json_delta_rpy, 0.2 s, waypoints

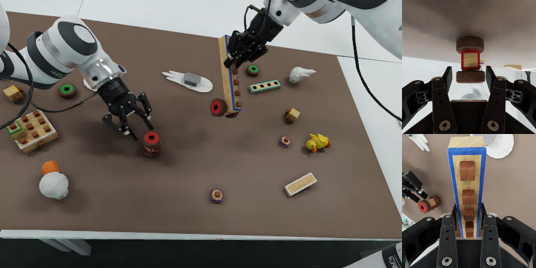R 574 -175 199, -17 44 -88, 30 -83 -47, 32. L 406 64 63, -61 -62 -49, 71 -71 1, 54. Camera 8 11 714, 52 -15 -84, -2 -99 16

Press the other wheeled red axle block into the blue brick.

{"right": {"position": {"x": -13.2, "y": -46.6, "z": -1.4}, "rotation": {"roll": -5.9, "pitch": -3.2, "yaw": 1.7}, "grip": 0.00}, "left": {"position": {"x": -1.4, "y": -4.8, "z": -12.9}, "rotation": {"roll": 0.9, "pitch": 0.3, "yaw": -1.0}}}
